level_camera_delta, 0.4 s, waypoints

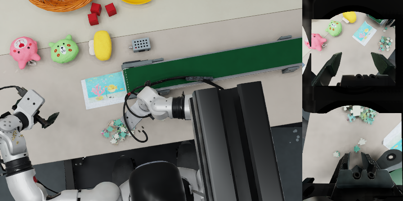R -13 1217 169, 0 100 1, -70 -1 71, 28. L -306 1085 157, 41 77 49, 77 -1 -64, 76. Camera 1240, 0 99 16, 100 0 0

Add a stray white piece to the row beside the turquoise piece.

R548494467500513500501 L500500500500500500499
